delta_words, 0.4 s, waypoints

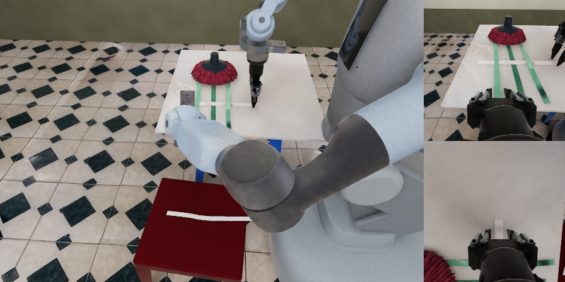R 157 675 904, 3 100 0, -4 0 -100, 40. L -59 676 786, 3 65 76, 100 0 -4, 32. Camera 692, 0 70 72, 100 0 0

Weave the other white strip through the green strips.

R up 50 near 50 tipaway 0 open 1 L right 15 up 20 near 5 tipright 1
